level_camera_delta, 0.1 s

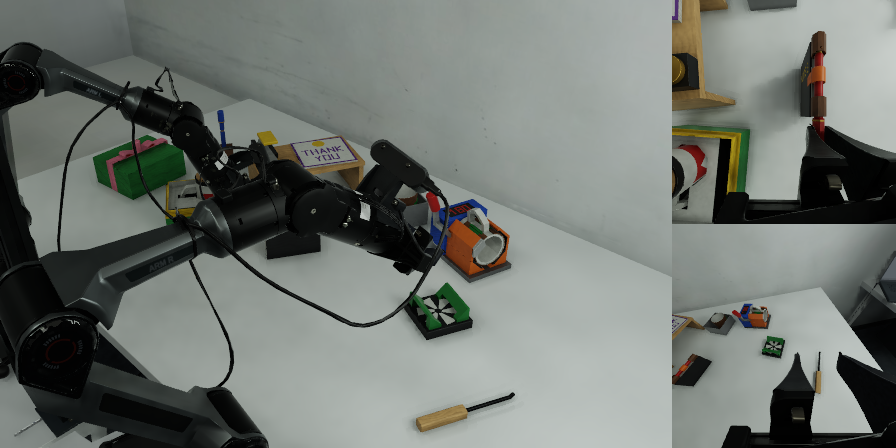R 100 465 675, 64 60 48, 56 6 -83, 49. L -158 654 1022, 39 92 10, 25 0 -97, 14. Camera 738, 0 54 84, 100 1 0

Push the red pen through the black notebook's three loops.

R508507573508492525487 L503501500501500500486
